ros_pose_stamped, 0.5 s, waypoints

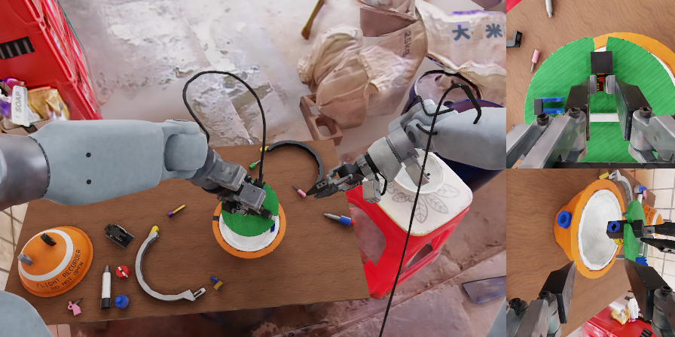R 447 -144 636, -16 79 -59, -16 57 81, 45. L 419 -5 632, -4 -47 -88, -84 49 -22, 19. Camera 103 31 1381, 50 -4 -87, -8 -100 0
right_pose: {position: {x: 0.4466, y: -0.1435, z: 0.6362}, orientation: {x: 0.109, y: -0.885, z: -0.451, w: 0.035}}
right_gripper: {position: 0.0450}
left_pose: {position: {x: 0.4186, y: -0.0055, z: 0.6322}, orientation: {x: 0.462, y: -0.853, z: 0.202, w: 0.135}}
left_gripper: {position: 0.0186}

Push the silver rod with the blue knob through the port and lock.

right_pose: {position: {x: 0.4306, y: -0.1916, z: 0.6039}, orientation: {x: -0.069, y: -0.919, z: -0.387, w: 0.022}}
right_gripper: {position: 0.0453}
left_pose: {position: {x: 0.4210, y: -0.0091, z: 0.6161}, orientation: {x: 0.596, y: -0.771, z: 0.154, w: 0.163}}
left_gripper: {position: 0.0000}
